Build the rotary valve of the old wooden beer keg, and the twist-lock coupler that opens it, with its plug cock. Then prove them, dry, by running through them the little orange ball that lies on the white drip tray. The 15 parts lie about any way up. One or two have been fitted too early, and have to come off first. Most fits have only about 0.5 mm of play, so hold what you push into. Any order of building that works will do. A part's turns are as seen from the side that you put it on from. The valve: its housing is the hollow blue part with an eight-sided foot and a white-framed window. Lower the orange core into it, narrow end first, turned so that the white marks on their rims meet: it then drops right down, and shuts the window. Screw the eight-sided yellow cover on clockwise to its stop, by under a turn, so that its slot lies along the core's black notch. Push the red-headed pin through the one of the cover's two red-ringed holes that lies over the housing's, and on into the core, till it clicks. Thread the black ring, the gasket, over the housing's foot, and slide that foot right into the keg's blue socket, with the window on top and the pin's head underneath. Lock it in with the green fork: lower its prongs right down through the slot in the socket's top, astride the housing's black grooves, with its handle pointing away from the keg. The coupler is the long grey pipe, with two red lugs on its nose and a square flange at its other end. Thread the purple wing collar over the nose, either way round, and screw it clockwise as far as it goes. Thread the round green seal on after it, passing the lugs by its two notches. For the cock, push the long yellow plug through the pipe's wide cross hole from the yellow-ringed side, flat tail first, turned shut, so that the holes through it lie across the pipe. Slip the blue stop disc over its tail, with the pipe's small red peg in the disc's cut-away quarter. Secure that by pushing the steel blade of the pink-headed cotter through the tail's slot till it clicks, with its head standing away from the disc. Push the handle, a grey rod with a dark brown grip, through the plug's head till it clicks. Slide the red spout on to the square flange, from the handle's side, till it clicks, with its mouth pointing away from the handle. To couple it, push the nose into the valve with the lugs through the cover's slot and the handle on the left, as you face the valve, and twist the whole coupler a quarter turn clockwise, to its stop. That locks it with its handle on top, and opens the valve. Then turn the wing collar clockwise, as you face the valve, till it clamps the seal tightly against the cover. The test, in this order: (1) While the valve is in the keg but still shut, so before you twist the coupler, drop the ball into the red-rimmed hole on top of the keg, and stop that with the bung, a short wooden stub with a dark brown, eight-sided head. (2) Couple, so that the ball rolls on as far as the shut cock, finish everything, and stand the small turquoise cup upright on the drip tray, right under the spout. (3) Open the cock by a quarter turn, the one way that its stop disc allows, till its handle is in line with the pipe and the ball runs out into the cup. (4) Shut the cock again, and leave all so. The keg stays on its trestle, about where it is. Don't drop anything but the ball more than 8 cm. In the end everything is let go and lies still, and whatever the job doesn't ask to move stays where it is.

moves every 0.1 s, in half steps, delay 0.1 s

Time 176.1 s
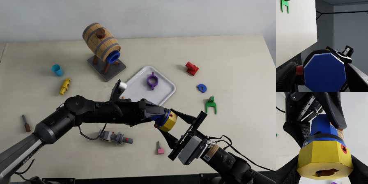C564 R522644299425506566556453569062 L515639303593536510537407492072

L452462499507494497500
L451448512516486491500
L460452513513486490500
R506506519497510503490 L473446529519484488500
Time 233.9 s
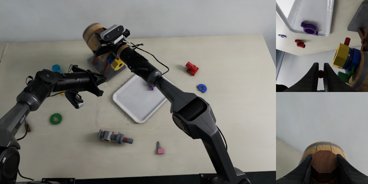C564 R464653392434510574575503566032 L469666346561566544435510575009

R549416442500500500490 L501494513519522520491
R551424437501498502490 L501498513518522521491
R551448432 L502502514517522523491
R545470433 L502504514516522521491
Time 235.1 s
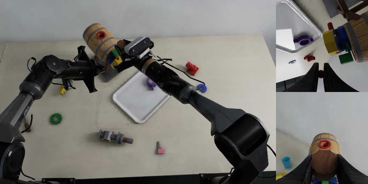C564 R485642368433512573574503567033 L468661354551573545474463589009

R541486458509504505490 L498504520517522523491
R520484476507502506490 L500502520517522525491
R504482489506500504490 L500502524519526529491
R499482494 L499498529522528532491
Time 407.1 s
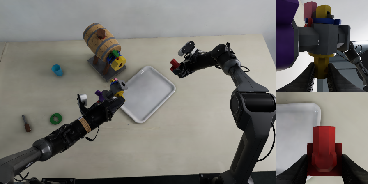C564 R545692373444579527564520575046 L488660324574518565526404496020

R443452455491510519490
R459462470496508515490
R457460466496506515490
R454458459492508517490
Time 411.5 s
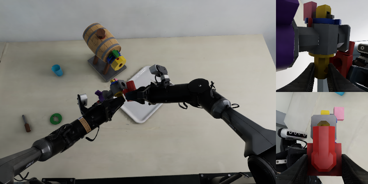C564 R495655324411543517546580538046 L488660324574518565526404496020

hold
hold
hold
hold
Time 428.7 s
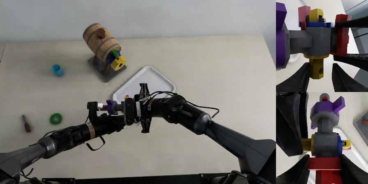C564 R498672319449580532498462592042 L492677313578544545560427468034

R499494498 L450486480497498503500
R500494500 L430480474497496503500
R499494498 L445492478495496504500
R499496498 L445510504499486509500
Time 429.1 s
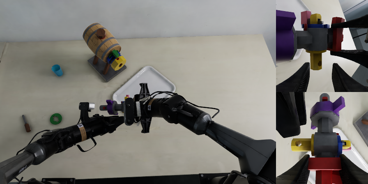C564 R498672319449580532498462592042 L486673311578543545560427466034

L439520531505478515500
L440522537505476515500
R504494505496508506490 L456520525501482513500
R506486508494514511490 L474516511499488507500
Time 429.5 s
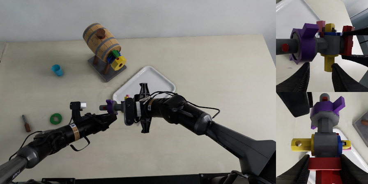C564 R497672319448579532498461592042 L478673314572546552566431469034

R511480515488524518490 L482514503498492505500
R512476519484532524490 L486512502497494503500
R512476523481536528490 L487514501497494503500
R511476526481538528490 L487514501497494503500
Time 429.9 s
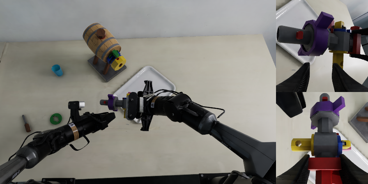C564 R499668321446577534512467594042 L477673315571546554567432470034

R510476528481538528490 L489512500497496503500
R511476530481538528490 L492508501
R510476533483536527490 L471508519501488508500
R507476532485532526490 L450512535506480515500
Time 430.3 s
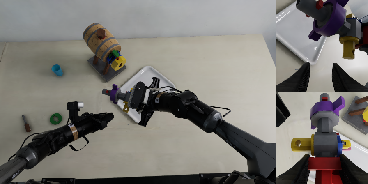C564 R500665324443573537534480592042 L475674315568548555569433472034

R506478528490526522490 L446510536507480517500
R506476528490526522490 L439510540507478517500
R505476531489528524490 L433508542506476519500
R505476531490524522490 L440506539505478517500
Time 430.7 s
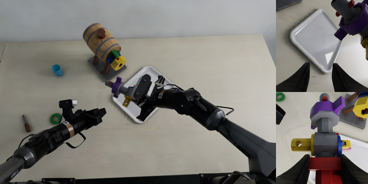C564 R501663327441570540549492587042 L466676321557552564578441479034

R505474533490526522490 L434506539506478519500
R506474534490526522490 L429502542506476519500
R507478532492524521490 L434502539506478519500
R508480534490526522490 L431504536502478521500
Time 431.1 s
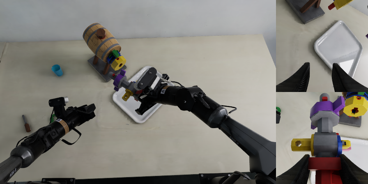C564 R502660330440567543560503580042 L454679326541556572586450489034

R508480534490526522490 L424506535501478522500
R507480532490524522490 L428508531498478520500
R509480535490524522490 L426510525495478519500
R510480537488526523490 L421512523493478520500
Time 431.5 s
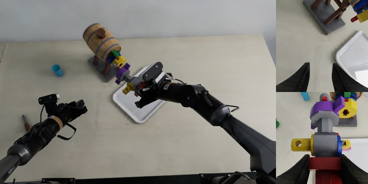C564 R503658334438564546569515571042 L442680330525560576592461501034

R509482535489524520490 L426512521493480518500
R511484536489526520490 L424514515491480519500
R511486536488526523490 L420516513489480520500
R511490536489524520490 L426514510488480518500
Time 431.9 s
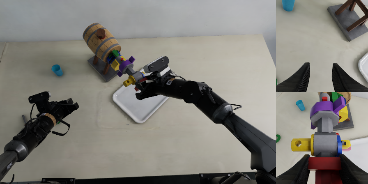C564 R505655338438560550575527561042 L429682332509565575595471514034

R512488538489524520490 L424516505486480517500
R514488538488526523490 L419518500484480518500
R513488536489524520490 L426516499483482516500
R514486538490524522490 L425518493480484515500
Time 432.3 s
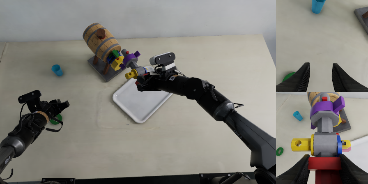C564 R506653342438557554578539549042 L416685332493571570595482527034

R517486539488524523490 L422520486476484515500
R516488537489522520490 L431518486477486512500
R518486538490524522490 L432520479473486507500
R518486538489526524490 L430522474471486504500
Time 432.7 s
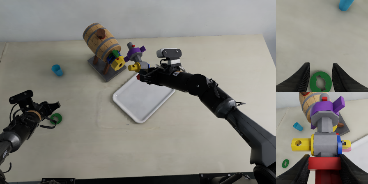C564 R508651346438554557578549538042 L406688329481577561593494537034

R517488534490522522490 L444520476475488502500
R520486537490524522490 L446522471471488499500
R521484539489524524490 L444524465468488496500
R520488535491522519490 L455520471474492496500
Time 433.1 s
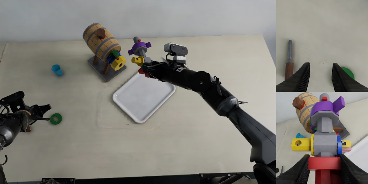C564 R510648350439551561576560525042 L396691324475585547589501545034

R514492527495514513490 L463520470475492493500
R507498517498508505490 L468518472476494491500
R503500512 L469516474478494490500
R503502512 L479514481483496492500
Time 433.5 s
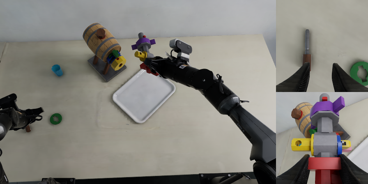C564 R513646353441548564572567516042 L388695317477592530587506549034

R503502512 L485512485487498490500
R502502510 L486510487489498490500
R504502509 L486510488489500490500
R502502506 L489510490489500490500
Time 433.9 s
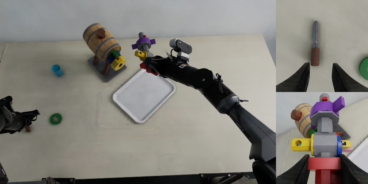C564 R512646353441548565572568515042 L386697314481595523586505550034

R502500504 L492508491490500491500
L492508491492498491500
L491508493492498492500
L493506499495498493500
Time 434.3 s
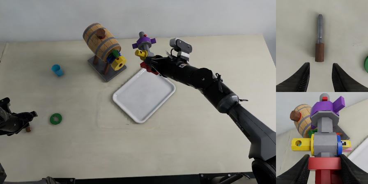C564 R513647354442548565573567515042 L384698311486598517586503551034

L494504502
L496502506
L498502505
L498500505
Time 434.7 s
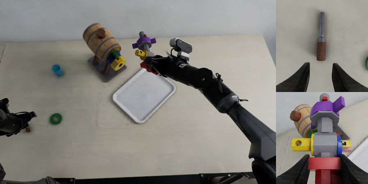C564 R513647354442548565573567515042 L384698311488598516586502551034

L498500505
L497500503
hold
hold
hold
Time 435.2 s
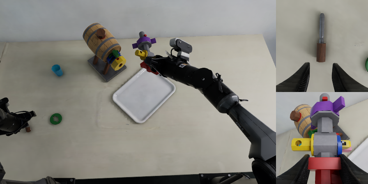C564 R513647354442548565573567515042 L384698311489598516586502551034

hold
L497518503
L496536506
L496532506
L496532506
L498534505
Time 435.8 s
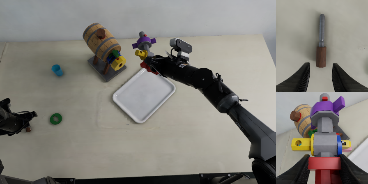C564 R513647354442548565573567515042 L383702312489598515586502551034

L499536503
L499532503
L501526502
L500522500
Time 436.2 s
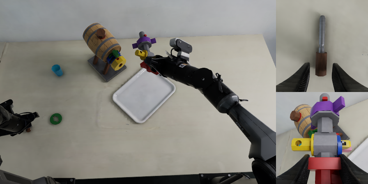C564 R513647354442548565573567515042 L382707313489598515586502551034

L500520500
L502520499
L502522499
L502516499
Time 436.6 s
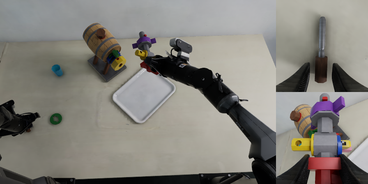C564 R513647354442548565573567515042 L382710314489598515586502551034

L501510497
L503506497
L503504497
L503504497
L503504497
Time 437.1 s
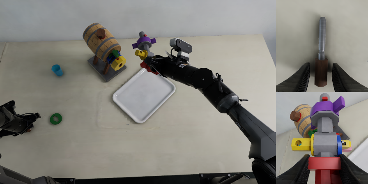C564 R513647354442548565573567515042 L382711314489598515586502551034

L503504497
hold
hold
hold
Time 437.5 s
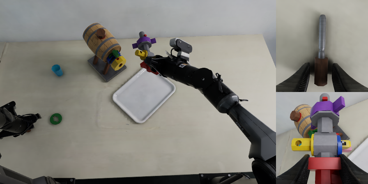C564 R513647354442548565573567515042 L382712313489598515586502551034

hold
L500500500500498500473
L500500500500498500473
L500500500500498500487
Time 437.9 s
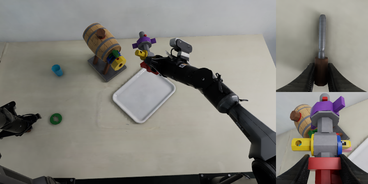C564 R513647354442548565573567515042 L382712313489598515586502551018

L500500500500500500491
L500500500500500500491
L500500500500500500491
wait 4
R496514500493500503490 L500480500
R494526501483500507490 L500460500
R491534499480500509490 L510454513506508504490
